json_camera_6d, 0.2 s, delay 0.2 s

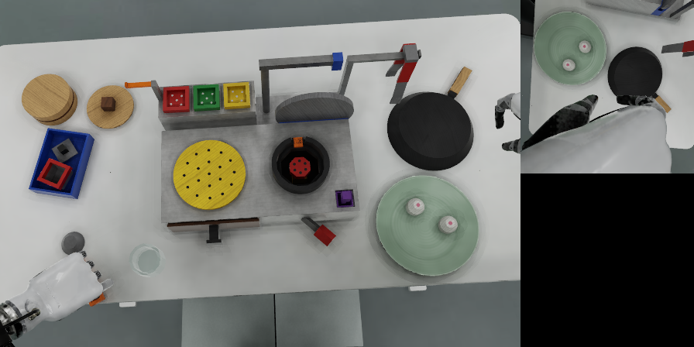R 348 -54 689, -16 25 96, -20 -95 22, 22, tips -1 126 192, 0 169 211, -15 120 159, -37 126 154, -58 132 150. L -293 213 833, 4 31 95, 80 -58 15, 39, tips 5 100 200, 7 172 213, 18 115 159, 40 119 155, 62 123 151. Camera 866, -3 -30 -95
{"right": {"position": [0.348, -0.054, 0.689], "rotation": [-0.966, 0.161, -0.202, -0.204, -0.955, 0.217], "gripper": 0.022, "thumb": [-0.001, 0.126, 0.192], "index": [0.000, 0.169, 0.211], "middle": [-0.015, 0.120, 0.159], "ring": [-0.037, 0.126, 0.154], "little": [-0.058, 0.132, 0.150]}, "left": {"position": [-0.293, 0.213, 0.833], "rotation": [-0.600, -0.752, 0.273, 0.799, -0.581, 0.153], "gripper": 0.039, "thumb": [0.005, 0.100, 0.200], "index": [0.007, 0.172, 0.213], "middle": [0.018, 0.115, 0.159], "ring": [0.040, 0.119, 0.155], "little": [0.062, 0.123, 0.151]}}

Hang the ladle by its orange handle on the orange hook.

{"right": {"position": [0.348, -0.054, 0.689], "rotation": [-0.966, 0.161, -0.202, -0.204, -0.954, 0.218], "gripper": 0.026, "thumb": [-0.001, 0.127, 0.192], "index": [0.000, 0.169, 0.211], "middle": [-0.015, 0.120, 0.159], "ring": [-0.037, 0.126, 0.154], "little": [-0.058, 0.132, 0.150]}, "left": {"position": [-0.292, 0.217, 0.839], "rotation": [-0.595, -0.753, 0.280, 0.802, -0.576, 0.157], "gripper": 0.000, "thumb": [0.006, 0.106, 0.200], "index": [0.007, 0.166, 0.213], "middle": [0.018, 0.115, 0.159], "ring": [0.040, 0.119, 0.155], "little": [0.062, 0.123, 0.151]}}
